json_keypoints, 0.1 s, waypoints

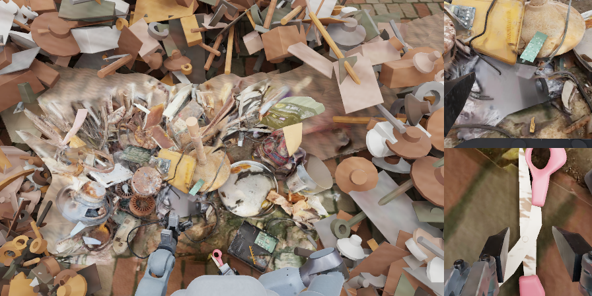R 181 -2 43, 35 26 -90, 61 -80 0, 44. L 432 211 233, 82 -11 -56, -12 -99 2, 101. Camera 74 5 1551, 47 1 -88, 0 -100 0
{"right": {"points": [139.1, -32.4, 151.1, 161.0, 24.1, 42.7, 200.0, -27.1, 43.0]}, "left": {"points": [332.9, 224.5, 300.2, 424.2, 150.9, 234.3, 438.9, 271.3, 232.0]}}

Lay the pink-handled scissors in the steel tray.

{"right": {"points": [145.6, -27.7, 134.2, 167.0, 29.4, 25.8, 206.5, -22.8, 25.8]}}
